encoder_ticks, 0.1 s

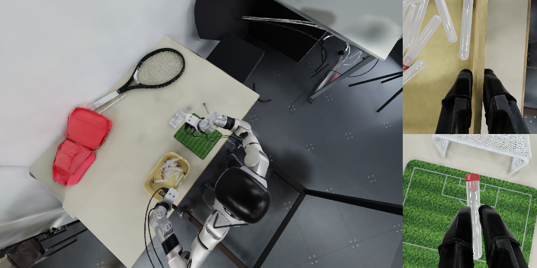R joints -52 -45 17 2 91 70 -43, 359 -139 62, 59 14 -79, 23 -97 0, 10. L joints -3 82 -5 -15 -23 7 -61, 210 190 50, 12 -54 -83, -99 -8 -9, 5. Camera 162 23 880, 15 -19 -97, -79 -61 0
1457,1531,2241,2065,3085,2841,1560,10,2014,2982,1987,1879,1782,2131,1350,5

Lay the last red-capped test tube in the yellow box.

1380,1637,2247,2048,3221,2833,1324,0,2014,2982,1987,1879,1782,2131,1350,0
